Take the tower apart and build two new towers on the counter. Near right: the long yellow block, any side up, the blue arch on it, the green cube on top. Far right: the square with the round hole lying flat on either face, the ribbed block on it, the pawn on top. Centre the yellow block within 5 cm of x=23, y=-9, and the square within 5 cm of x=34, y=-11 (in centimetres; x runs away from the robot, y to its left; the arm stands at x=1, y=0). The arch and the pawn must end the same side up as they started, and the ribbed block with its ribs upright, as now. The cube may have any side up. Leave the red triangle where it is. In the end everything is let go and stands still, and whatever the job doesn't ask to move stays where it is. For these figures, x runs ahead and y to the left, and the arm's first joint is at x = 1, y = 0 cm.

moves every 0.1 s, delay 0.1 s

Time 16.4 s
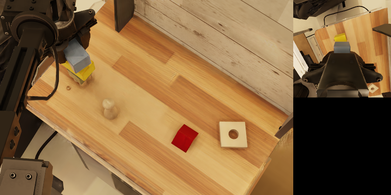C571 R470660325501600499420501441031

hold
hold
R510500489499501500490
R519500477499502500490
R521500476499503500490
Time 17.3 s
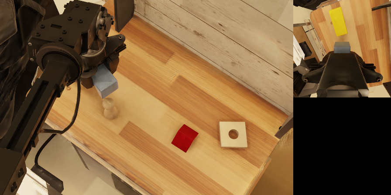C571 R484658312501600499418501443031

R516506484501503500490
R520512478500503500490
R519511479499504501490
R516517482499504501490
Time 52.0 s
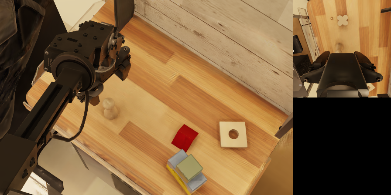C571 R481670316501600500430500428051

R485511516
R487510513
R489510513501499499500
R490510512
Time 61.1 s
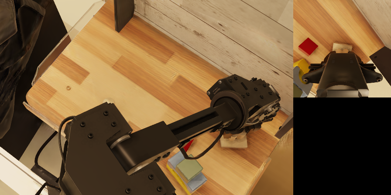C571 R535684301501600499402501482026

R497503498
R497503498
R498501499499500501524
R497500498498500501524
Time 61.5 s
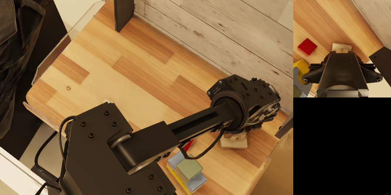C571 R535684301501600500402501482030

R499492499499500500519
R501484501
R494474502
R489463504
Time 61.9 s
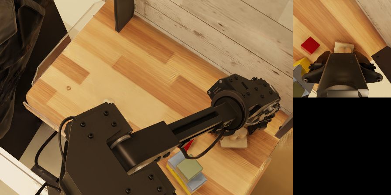C571 R534681300498600497402497482048

R479466505501500498495
R470473506500501498495
R468479504
R466485504
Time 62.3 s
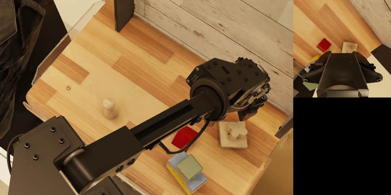C571 R525669303501600500402500482044

R464487504
R474491503
R473494504
R467497504
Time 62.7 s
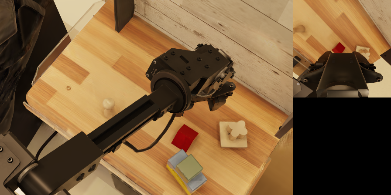C571 R515666305500600500401500484044

R461496506500498500500
R461498506
R461502505
R464503505
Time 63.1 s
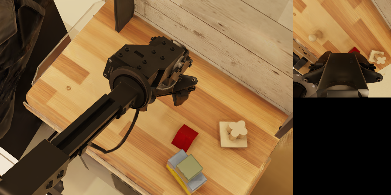C571 R500666308500600499402499483044

R475502503
R481505502
R482509501
R482509500
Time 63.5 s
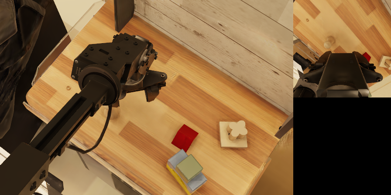C571 R491669309500600499402500482044

R485507500
R488506499
R490506499
R492505499
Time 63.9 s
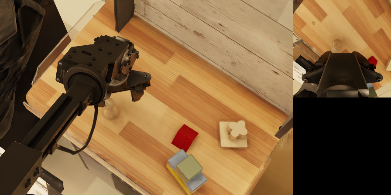C571 R487670310500600500402500481044

R492505499
R492505499498500500500
R492506498
R494505497
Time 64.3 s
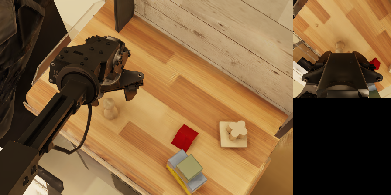C571 R485672311500600500402500481044

R497503497
R498502497
R498502497
R498503497
R498502497
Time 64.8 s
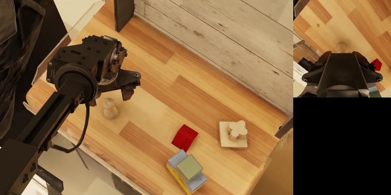C571 R484672311500600499402500481044

R500501498
hold
hold
hold
hold
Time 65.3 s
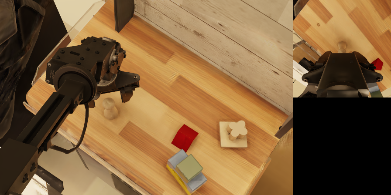C571 R484672311500600499402500482044

hold
R499511500
R499522500
R499521499499499501492
R499516499499500501492
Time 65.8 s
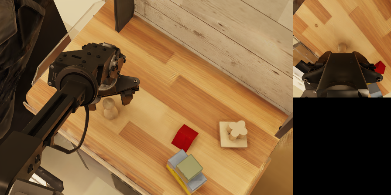C571 R484679310501600499402500482039

R499509500
R499504499
hold
hold
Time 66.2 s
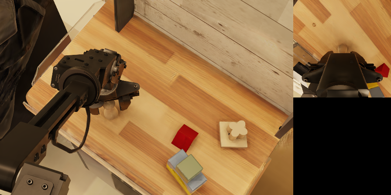C571 R484681310500600498402500482037

R501500500500500500473
R501498500500500500473
R502492502501501500485
R504487504502501499491
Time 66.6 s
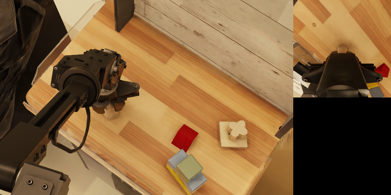C571 R483680310500600497402500482019

R503482503501501499481
R502477503502501500481
R503482504503500499481
R503490504
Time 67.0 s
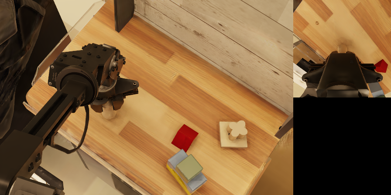C571 R483676310500600498402500482019

R502495502
R502496502
R502495502
R503495502
R502497501
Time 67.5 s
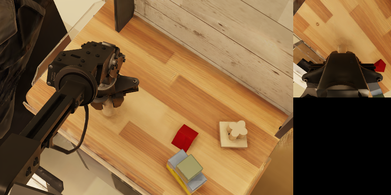C571 R484675310500600498402500482019

hold
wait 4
R513495497
R527489494
R528489495500500499490
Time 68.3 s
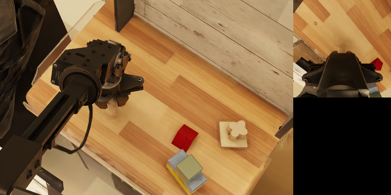C571 R489672309500600498402500481019

R529491494
R532492493499500500490
R536492491
R523496494
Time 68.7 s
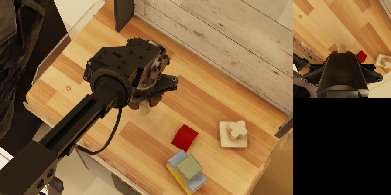C571 R502667307501600500402501482019

R523499494
R530498493
R535497492
R522500494
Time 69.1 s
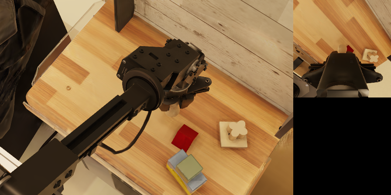C571 R513665305502600500402502482019

R523502493
R531501492
R535501491
R523503494
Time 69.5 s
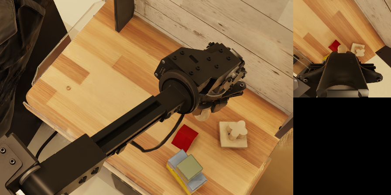C571 R524663303502600500402502481019

R519507495
R520508496
R519509495
R511507496
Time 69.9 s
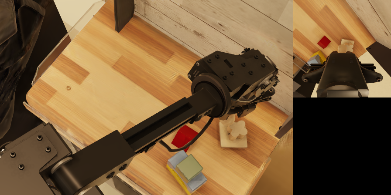C571 R531664302502600500402502482019

R508508498
R508509499
R508510499
R506509500
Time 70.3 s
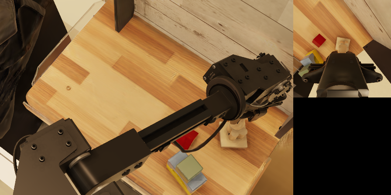C571 R535666301501600499402501482019

R503509499
R501511499
R501511500
R500511499
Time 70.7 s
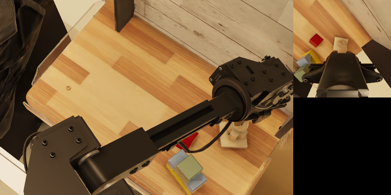C571 R536668301502600500402502483019

R500509499
R499507499
R499506500
R499506499
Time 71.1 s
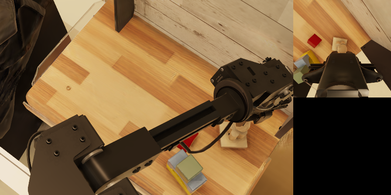C571 R536668301502600500402502482019

R499506500
R499505500
R498505499
R498503500
hold
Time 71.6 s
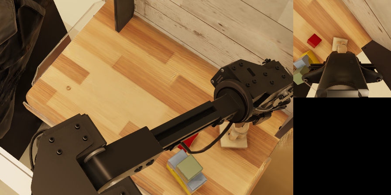C571 R536670301501600499402501482019

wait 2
R499502499499500501490
R498504498
R498504498
R499502499
R500501500
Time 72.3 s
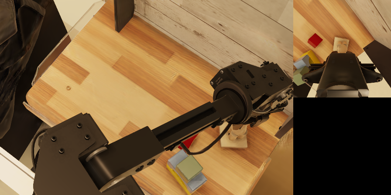C571 R535671300501600499402500482019

hold
R500502500
hold
R499500500500500500525
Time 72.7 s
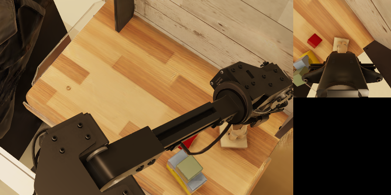C571 R535671300500600499402500482021

R499498500499500500525
R501489501500500499519
R503482502
R501476501
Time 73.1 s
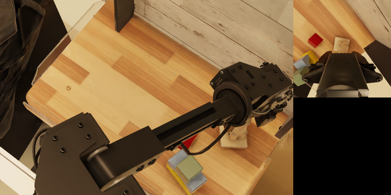C571 R535670300498600497402498482042

R500471500
R496464497502500497513
R493460495502500497513
R496472497501500498507
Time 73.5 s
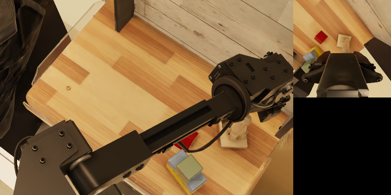C571 R533660299498600498402498482054

R501487500
R501495500
R500496499
R501496499
R501496500
